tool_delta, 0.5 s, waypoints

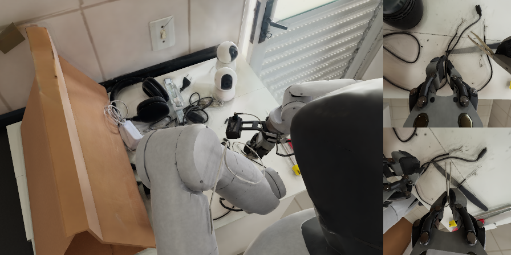R 178 897 493, -37 93 -8, 23 17 96, 5. L 106 928 428, -20 84 51, 88 -7 47, 2. Camera 956, 0 83 55, 100 0 0

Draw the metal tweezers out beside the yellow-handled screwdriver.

R502525496489502527495 L500500500500500500498
